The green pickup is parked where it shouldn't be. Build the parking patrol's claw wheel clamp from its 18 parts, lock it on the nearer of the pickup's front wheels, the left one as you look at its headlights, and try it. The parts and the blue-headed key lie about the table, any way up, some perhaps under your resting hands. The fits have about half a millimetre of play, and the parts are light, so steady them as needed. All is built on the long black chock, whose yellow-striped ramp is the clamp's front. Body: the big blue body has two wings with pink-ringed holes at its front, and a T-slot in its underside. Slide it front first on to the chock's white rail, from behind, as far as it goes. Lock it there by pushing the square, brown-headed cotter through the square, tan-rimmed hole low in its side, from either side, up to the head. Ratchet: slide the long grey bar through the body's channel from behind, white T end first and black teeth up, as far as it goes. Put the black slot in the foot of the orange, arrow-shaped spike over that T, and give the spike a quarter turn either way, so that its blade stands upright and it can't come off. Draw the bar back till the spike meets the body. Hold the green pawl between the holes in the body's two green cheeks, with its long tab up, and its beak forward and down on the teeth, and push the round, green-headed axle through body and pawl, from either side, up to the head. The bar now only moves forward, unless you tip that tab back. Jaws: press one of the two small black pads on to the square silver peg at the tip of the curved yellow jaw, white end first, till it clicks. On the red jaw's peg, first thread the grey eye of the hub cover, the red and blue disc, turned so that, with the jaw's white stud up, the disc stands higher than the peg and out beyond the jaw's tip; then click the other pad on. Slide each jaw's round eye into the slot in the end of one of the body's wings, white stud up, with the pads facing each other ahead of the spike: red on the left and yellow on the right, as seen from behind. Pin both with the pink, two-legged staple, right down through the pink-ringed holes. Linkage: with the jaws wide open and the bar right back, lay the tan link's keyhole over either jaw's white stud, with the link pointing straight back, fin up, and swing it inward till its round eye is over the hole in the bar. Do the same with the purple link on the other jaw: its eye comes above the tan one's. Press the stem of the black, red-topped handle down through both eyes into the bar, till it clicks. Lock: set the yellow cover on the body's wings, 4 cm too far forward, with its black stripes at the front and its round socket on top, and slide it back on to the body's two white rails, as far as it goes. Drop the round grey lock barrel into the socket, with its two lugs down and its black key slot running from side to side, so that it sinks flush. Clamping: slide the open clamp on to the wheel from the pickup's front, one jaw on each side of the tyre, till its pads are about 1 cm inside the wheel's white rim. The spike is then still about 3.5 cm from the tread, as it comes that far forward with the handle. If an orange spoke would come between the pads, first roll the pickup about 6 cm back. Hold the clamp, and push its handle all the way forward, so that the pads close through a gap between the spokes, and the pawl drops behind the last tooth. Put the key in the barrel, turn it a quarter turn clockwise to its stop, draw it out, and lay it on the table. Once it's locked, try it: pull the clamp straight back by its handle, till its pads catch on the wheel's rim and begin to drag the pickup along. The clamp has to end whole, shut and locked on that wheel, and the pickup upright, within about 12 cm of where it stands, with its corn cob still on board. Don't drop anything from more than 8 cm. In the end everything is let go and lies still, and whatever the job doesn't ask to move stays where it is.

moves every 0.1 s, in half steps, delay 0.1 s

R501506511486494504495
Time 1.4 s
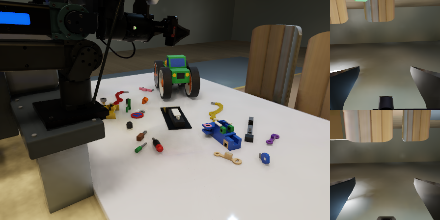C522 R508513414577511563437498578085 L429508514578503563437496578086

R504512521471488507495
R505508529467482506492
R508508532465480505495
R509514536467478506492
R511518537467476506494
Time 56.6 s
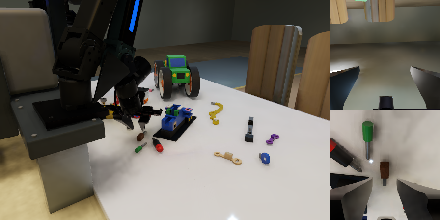C522 R479588425511592539404500526034 L429508514578503563437496578086

R502508504
R502502504
hold
hold
hold
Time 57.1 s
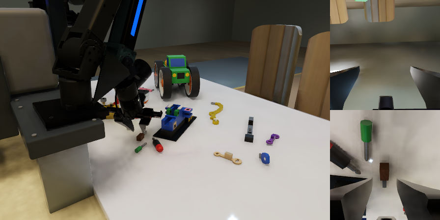C522 R479589426511591539403500526034 L429508514578503563437496578086

hold
R500512503
R501522506
R502522507
R504516508
R503514505
R503514505
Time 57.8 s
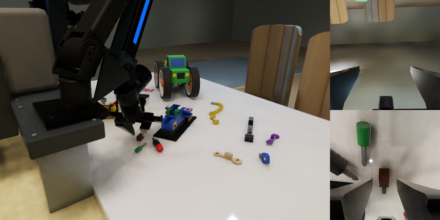C522 R480594427511591539403500526034 L429508514578503563437496578086

R501512506
R501512506
R502510504
R502506501
hold
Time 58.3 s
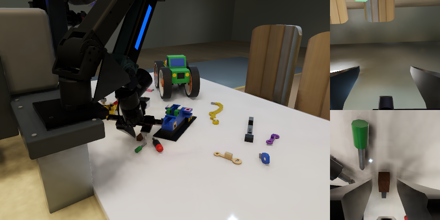C522 R480597428511591540403501525034 L429508514578503563437496578086

R501500498499502502472
R501500498499502502472
R500500497499502502485
R500500497500502500492
R498500496500502500492
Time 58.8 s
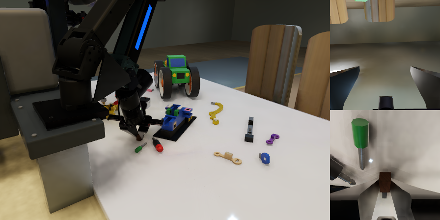C522 R480597428511591539403501526015 L429508514578503563437496578086

R498500499502502501492
hold
hold
hold
hold
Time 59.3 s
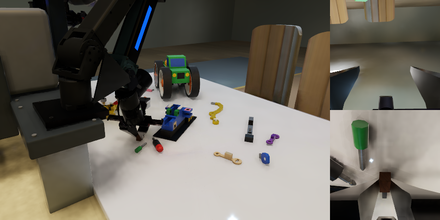C522 R480597428511591540404501526015 L429508514578503563437496578086

R500474500 L509490495506504515494
R500448500 L516480490511510527494
R498432499 L518480491515512533490
R496430492496498502490 L519490492513510531493
R493430489494498501490 L519496492510510529500
R509440489493482502490 L524492496512512533493
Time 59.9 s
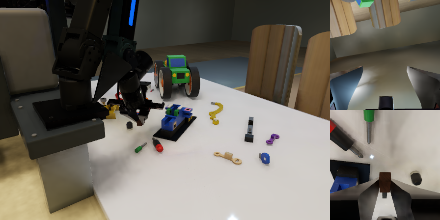C522 R481582430512590542404501527015 L433503511581512557446479581074

R526450487493468502490 L528488497515514538493
R534468489496458502490 L535488495518518538490
R531482494497452503490 L536490493518520538493
R532492498500450503490 L539492496517522537491
R534494499503450503490 L542494496517522537494
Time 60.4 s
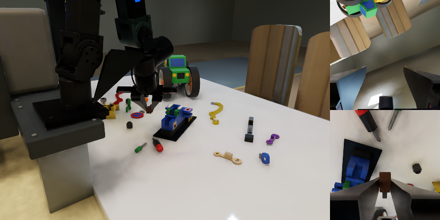C522 R489573428501590543400500504015 L440498510583527550464456583061

R533496501503450503490 L545500495518524535490
R532496502503450503490 L547502496518524535493
R533498501503452503490 L548504498518524535491
R531498500502452504490 L551504497519526534493
R531498500502452504490 L552510496518528532490
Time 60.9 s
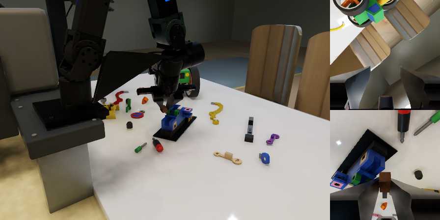C522 R501573429486590542405500470015 L451496509582542539494439579047

R528496500503452505490 L555514496518528532493
R527496499503452505490 L556518494516530531491
R527496499503454505490 L555522496517530529493
R527496499502454507490 L556526494517532529491
R528496497504454508490 L559528491516532528493
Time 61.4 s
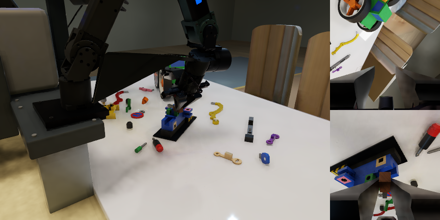C522 R512573430473589536421500439015 L464497509578555529525430567033

R527498496504454508490 L558532488516532528491
R525500495502454507490 L558536488514534527493
R526508493499454507490 L557544487514534527491
R528516491499454507490 L557546484514536527493
R513540490499466507490 L551548485513534526491
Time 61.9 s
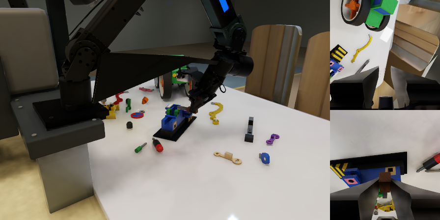C522 R523575431461588527446502416015 L478503507572567518554430547018

R499558489498478509490 L545546485510530523494
R493560492497488507490 L535542485506526518500
R491554498499492504490 L539550480508530519500
R489550501 L548560479510534523500
R489532501 L550570473510538523489
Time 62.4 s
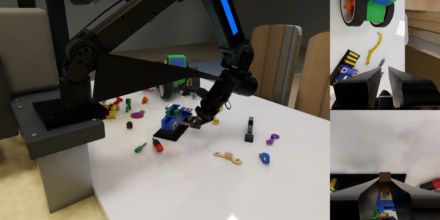C522 R524588430456587522458501409015 L490511504565575510572435526012

R490510500 L545574472510538523489
R491498498 L526552480505526517500
R491496498 L525554479505526517500
R491496498 L533564475506530518500
R491496498 L523562478503524518500
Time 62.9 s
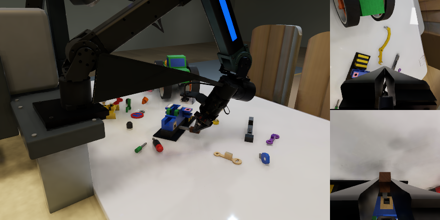C522 R524591430456587522458502409015 L500521500557582502582443503000

R491496498 L517566475503526518500
R490496497 L526570475505532517500
R490498497 L517566475502526517500
R491500498 L513570472501528518500
R494500498 L518574468502532517500
